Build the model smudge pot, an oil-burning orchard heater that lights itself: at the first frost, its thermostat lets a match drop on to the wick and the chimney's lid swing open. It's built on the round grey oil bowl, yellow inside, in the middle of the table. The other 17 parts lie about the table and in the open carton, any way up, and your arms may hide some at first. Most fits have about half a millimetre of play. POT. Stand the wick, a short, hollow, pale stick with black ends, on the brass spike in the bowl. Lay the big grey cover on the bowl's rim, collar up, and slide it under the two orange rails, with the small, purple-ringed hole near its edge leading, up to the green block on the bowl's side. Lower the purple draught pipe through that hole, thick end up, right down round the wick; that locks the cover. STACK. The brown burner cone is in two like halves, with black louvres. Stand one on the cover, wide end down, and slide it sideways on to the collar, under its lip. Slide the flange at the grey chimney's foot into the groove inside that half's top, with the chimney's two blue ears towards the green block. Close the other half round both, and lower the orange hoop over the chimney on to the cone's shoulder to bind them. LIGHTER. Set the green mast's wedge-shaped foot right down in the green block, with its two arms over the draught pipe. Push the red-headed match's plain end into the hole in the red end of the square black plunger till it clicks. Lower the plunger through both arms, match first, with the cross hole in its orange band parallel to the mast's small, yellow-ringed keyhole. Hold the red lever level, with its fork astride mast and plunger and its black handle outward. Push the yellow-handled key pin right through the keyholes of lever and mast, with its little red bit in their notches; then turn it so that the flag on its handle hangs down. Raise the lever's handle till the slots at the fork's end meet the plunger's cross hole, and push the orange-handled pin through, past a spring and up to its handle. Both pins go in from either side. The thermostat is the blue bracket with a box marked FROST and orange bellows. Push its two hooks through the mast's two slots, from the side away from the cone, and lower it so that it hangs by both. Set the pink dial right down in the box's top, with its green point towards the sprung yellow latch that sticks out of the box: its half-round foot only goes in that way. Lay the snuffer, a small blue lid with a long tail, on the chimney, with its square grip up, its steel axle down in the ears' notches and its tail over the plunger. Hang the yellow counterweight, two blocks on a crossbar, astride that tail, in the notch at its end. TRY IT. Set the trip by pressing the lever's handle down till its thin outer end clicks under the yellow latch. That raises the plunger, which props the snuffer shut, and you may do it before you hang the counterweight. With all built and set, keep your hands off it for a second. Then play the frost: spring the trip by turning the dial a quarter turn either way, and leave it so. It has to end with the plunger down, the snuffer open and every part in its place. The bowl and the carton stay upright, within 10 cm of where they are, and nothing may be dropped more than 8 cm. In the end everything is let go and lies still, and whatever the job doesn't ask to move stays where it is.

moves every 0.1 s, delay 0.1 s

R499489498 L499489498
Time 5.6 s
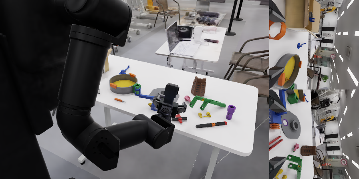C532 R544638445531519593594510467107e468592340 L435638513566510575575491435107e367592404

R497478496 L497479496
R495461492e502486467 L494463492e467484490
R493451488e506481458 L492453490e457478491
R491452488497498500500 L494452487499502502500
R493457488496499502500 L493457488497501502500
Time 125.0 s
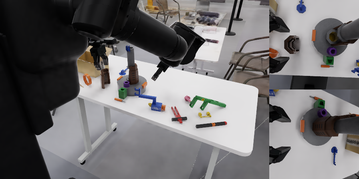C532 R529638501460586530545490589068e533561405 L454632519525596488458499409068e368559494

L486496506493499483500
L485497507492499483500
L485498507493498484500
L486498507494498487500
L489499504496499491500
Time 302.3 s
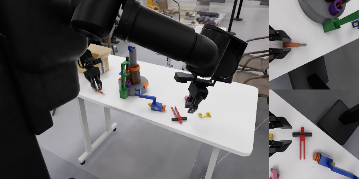C532 R562648436474596497487500599033e548556375 L448660502533586462425499434020e376547501

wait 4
L497495502
L494490504500499500500
L485485507500495498500
L477483508499492497500
L468485508499488495500
L466487506499485494500
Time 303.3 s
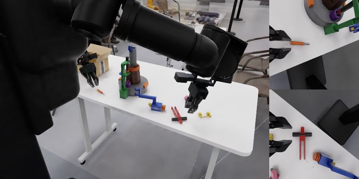C532 R562648436474596497487500599033e548556375 L441653505541584465432503427020e367544499

L473493503499489496500
L474494503499489496500
L471491503499486494500
L472495502499488496500
L472496501498489496500
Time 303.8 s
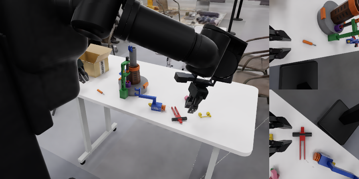C532 R562648436474596497487500599033e548556375 L427649508555580475450507414020e351540493

L469493504498486494500
L470497504499488496500
L471499504499489497500
L469498508498487495500
L467501509498488496500
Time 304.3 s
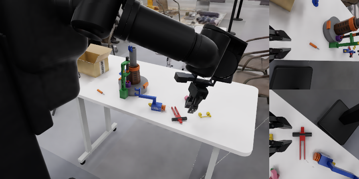C532 R562648436474596497487500599033e548556375 L414645512567573486471509405020e340539486

L467503509499489497500
L466501511499487496500
L466503511499488497500
L466504510498488497500
L466503512498487495500
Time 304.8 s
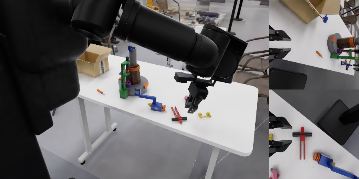C532 R562648436474596497487500599033e548556375 L400644519575567500492509401020e336539482

L467505510499488497500
L468508511498488497500
L469506515498487495500
L472509509498490498500
L474511509498490498500
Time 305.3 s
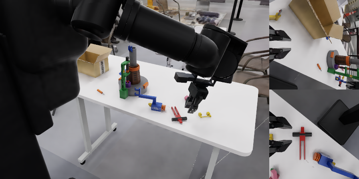C532 R562648436474596497487500599033e548556375 L386645528578560517515507401020e337544481

L474509516498487495500
L477511510498490497500
L478511509498491497500
L478508514498489496500
L479510510498490497500
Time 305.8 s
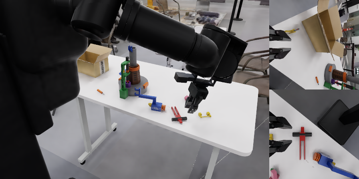C532 R562648436474596497487500599033e548556375 L374647539578553534538502408020e341553480

L488507503499495499500
L492507504499496499500
L493506509499495498500
L494507507499495498500
L495507505499496499500
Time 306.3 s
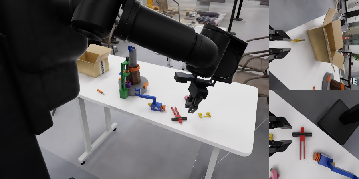C532 R562648436474596497487500599033e548556375 L371649543577550540546500411020e342558479

L495506504499497499500
L497504502
L499505501
L501505503500499500500
L502506503
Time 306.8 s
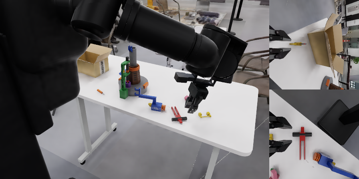C532 R562648436474596497487500599033e548556375 L370651546576549542549500413020e344562478

L502505502499499500500
L500504500
hold
hold
hold
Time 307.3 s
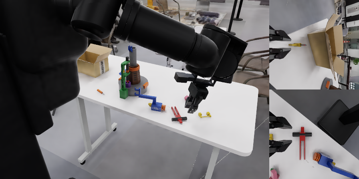C532 R562648436474596497487500599033e548556375 L371652546576549543550499413020e345563478

hold
hold
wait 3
L505503502
L509506504500499500500
L514509508
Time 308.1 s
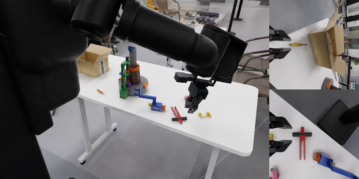C532 R562648436474596497487500599033e548556375 L372654547575550543550499413020e347565478

L517510510
L516508509
L512507506
L508505505
L507505503
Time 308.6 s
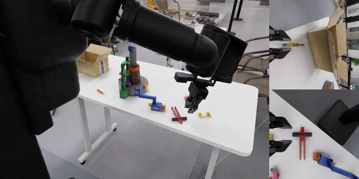C532 R562648436474596497487500599033e548556375 L378658551575550543550499414020e352570478

L504503502
L502501501
L501500501500500500481
L500500501500500500481
L500500501501500500490
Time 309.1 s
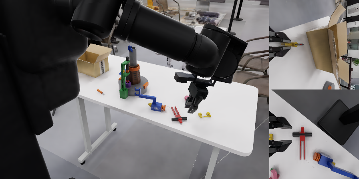C532 R562648436474596497487500599033e548556375 L379658551575550543550499414006e353571477

hold
hold
hold
L501496500
L501493500
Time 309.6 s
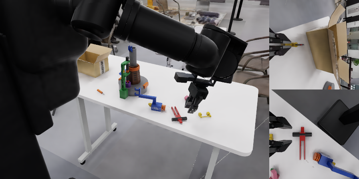C532 R562648436474596497487500599033e548556375 L380658551575550543550499414006e352570478

L499484501
L499478502
L499483504
L500492504
hold
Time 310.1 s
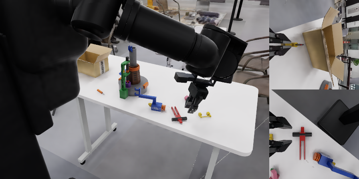C532 R562648436474596497487500599033e548556375 L379652551575549544550499414006e346559482

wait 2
L505490498499500504495
L510480495497501507495
L515458496496501510496
L520450496496502512496
L518455505500500506496
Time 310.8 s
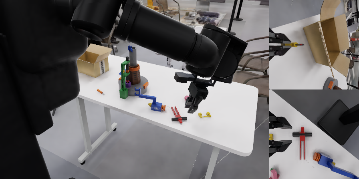C532 R562648436474596497487500599033e548556375 L383645544566567535546501411006e337542481

L521455505500500506496
L514471499499501506496
L520457501499501507496
L512473498498501507496
L521459498499502508496
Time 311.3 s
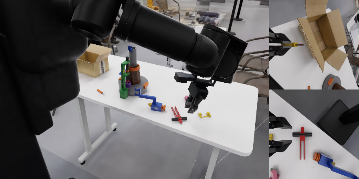C532 R562648436474596497487500599033e548556375 L391628544558575532545504411006e326531471

L520456491495503514495
L530450492496505514495
L529458492496505515496
L529475490495504516496
L531485490496505517495
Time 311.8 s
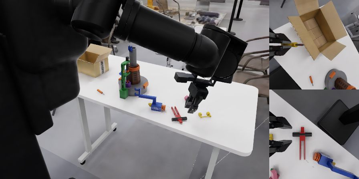C532 R562648436474596497487500599033e548556375 L400613537534592520539506408006e330528475

L529494488495505517496
L529496488494505517496
L527501489494505517496
L528505489494505517495
L525516489494504516495e560492533
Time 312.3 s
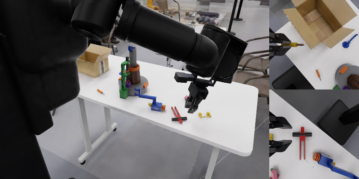C532 R562648436474596497487500599033e548556375 L412613529504600508530506405006e351527494

L523525489495503515495e561494527
L513521494497502513495
L513523494496503512496
L513529491495503513496
L515532487495503513495e559505507
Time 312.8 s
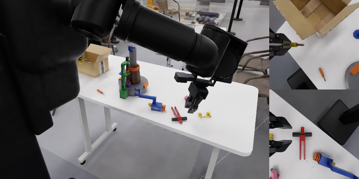C532 R562648436474596497487500599033e548556375 L422626524480598500523504403006e381528504

L515532488495502513495e562505503
L513530492496503513495
L514530492496503512495
L511529490496502511495e556517487
L509525491497501509495e549514486
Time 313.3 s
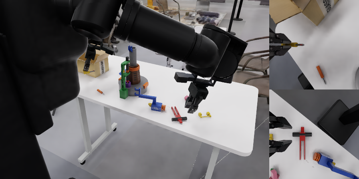C532 R562648436474596497487500599033e548556375 L429640519462592493519501402006e406533503

L506519496499502508495
L504516497499501506495
L504514496498501505495
L502509497499501503495
L501508497
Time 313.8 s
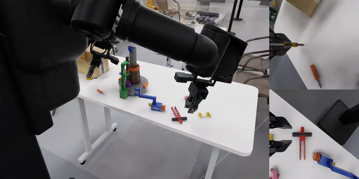C532 R562648436474596497487500599033e548556375 L431647518454588493517500401006e421539497

L500508498500500502495
L501508498e512507492
L502508497499500502495
L500508500
L500507499
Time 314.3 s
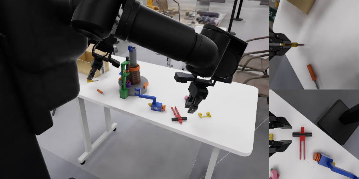C532 R562648436474596497487500599033e548556375 L432650518452587492517500401006e425542494

L499504498
hold
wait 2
L500502499499500501495
L500504499
L500505499
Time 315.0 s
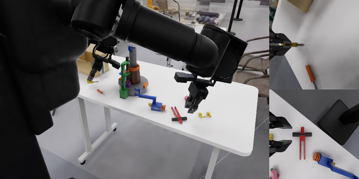C532 R562648436474596497487500599033e548556375 L432651517451587492517500401006e426544493

L500505500
L500505500
L500506499
L499507499
L500508499
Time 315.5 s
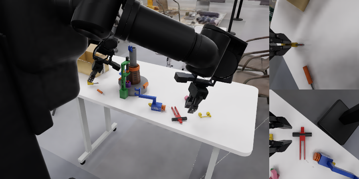C532 R562648436474596497487500599033e548556375 L432654517451587492517500401006e427547491

L500506500
L500504500
L499503500
L500502499
L500501499
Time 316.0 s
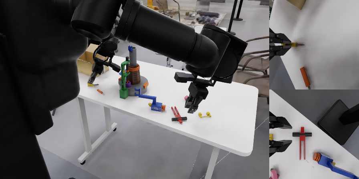C532 R562648436474596497487500599033e548556375 L432656517451587492517500401006e428549490

hold
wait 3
L500501499500500500514
L500501499500500500509
L500501499500500500506
hold
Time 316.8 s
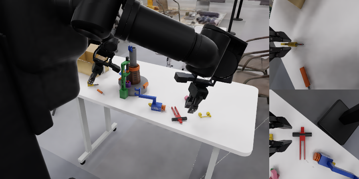C532 R562648436474596497487500599033e548556375 L432656517451586492517500401014e428549490

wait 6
R498505500
R497511499
R494518499
R492521499
R492519499
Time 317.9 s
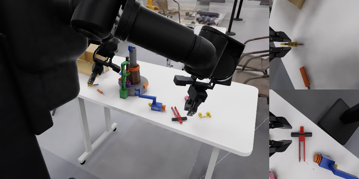C532 R561654436474597497487500599033e547558377 L432656517451587492517500401014e428549490

R494516499
R495512500
R496509500
R497505500
R498503500
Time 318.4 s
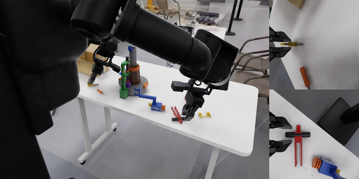C532 R560659436474596497487500599033e545560379 L432656517451587492517500401014e428549490

R498502501500499500467
R498502501500499500467
R498501501500500501479
R498501501500500500485
R498501501500500500485
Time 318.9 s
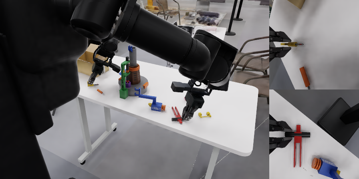C532 R560659436474596497487500599016e545561380 L432656517451587492517500401014e428549490

R499501500500499500485
R500497499
R500494499
R500485500
R501479500
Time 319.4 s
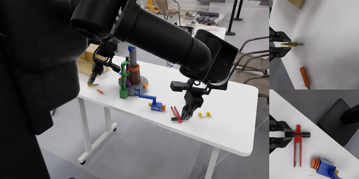C532 R559656435474596496486501599016e546560378 L432656517451587492517500401014e428549490

R502485501
R502493502
R501497502
R501497502
R502497502
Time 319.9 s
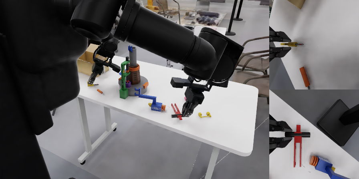C532 R559654435474596496486501599016e547558375 L432656517451587492517500401014e428549490

R502498502
R501498501
hold
hold
hold
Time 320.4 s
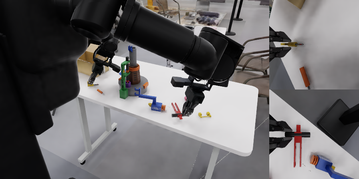C532 R559653436474596496486500599016e547557374 L432656517451587492517500401014e428548490

hold
R492493502500502500490 L503495501
R484485503500504500490 L505490501
R476479503500504501490 L505489501500500497500
R473477503500504501490 L503490500501500494500
R472477504500504500490 L501490501501500493500
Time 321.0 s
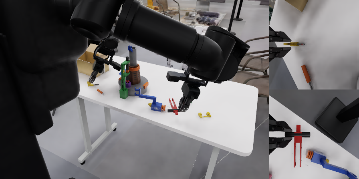C532 R550644438474596498495500600016e549554367 L433652517455589493516501401014e422544494

R472477504500504500490 L499492500501500490510
R471476504500505501490 L496496499501500487510
R472475504501505501490 L493497499501499487507
R472476504501504500490 L494497498501500487500
R472476504500504500490 L494497497501500487500
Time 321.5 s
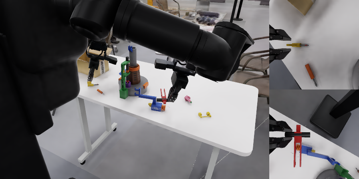C532 R539633441474596501504500600016e551550360 L432651517472596496516500401023e406536502

R472476505500504500490 L492497498501499487500
R473475505500505500490 L492498498502500487500
R472474506501505500490 L492498498502500487500
R472475506501504500490 L493498497501500487500
R470479506501504501490e498506503 L492498498502499487500
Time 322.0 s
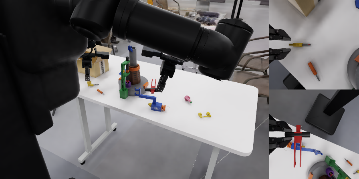C532 R524620443474597503514500599016e551549360 L429650517498600500516500401023e382533504

R468481507501505501490e497510507 L491498497502499486500
R468486506500505501490 L490499497501500488500
R466492507500505500490 L491499496501500488500
R463498508501506500490 L492498496502500487500
R461500507501505501490 L490499495501499488500
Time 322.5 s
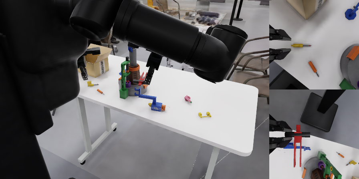C532 R510615447475596506525500597016e549554365 L426649517519598504516501401023e364532501

R462503506500505501490 L490499496501499488500
R461504507500506500490 L491499496501500487500
R460504507501506500490 L489501494500500487500
R460504508501505501490 L489501494500499488500
R460504508500505501490 L488501494501499488500
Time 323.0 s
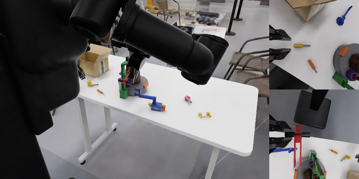C532 R493617450476596510538500593016e544562376 L424647517541591507516500401023e348533493

R463504507500505501490 L490501494501500488500
R476501505 L491503494500500493500
R482502507501502500490 L491502496500499493500
R484503509501504499490 L493500496501500490500
R482504509500503500490 L489503496501500491500
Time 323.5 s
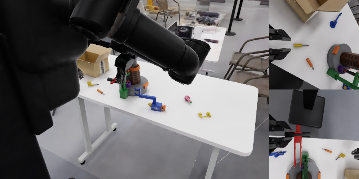C532 R480619454476596512545500589016e537568387 L421646516559580510516500401023e341535487

R487503508e487511510 L491503495500500494500
R493503509501501500490e490509505 L494505496500500493500
R495505506 L497506497500500492500
R498503507 L495509495500500493500
R499501505 L497506495500500497500
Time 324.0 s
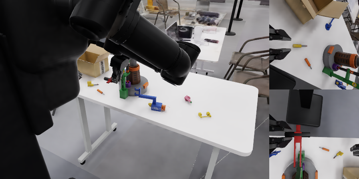C532 R478620457476596512547500588016e534571391 L421646516569571511516500401023e339537486

R499501502 L498508496499500500500
L503506498
L504507498500501499500
L502505498
Re496506498 L499504497
